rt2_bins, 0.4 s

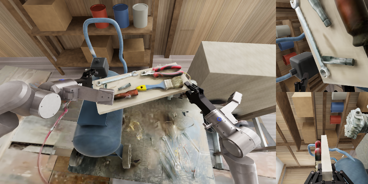R 456 -189 365, 87 50 0, -1 1 -100, 19. L 465 203 380, 70 -15 -70, -68 18 -71, 70. Camera 145 3 800, 54 3 -84, 2 -100 -2

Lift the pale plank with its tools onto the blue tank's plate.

0 131 147 128 128 128 133 255 124 147 128 129 129 133 0
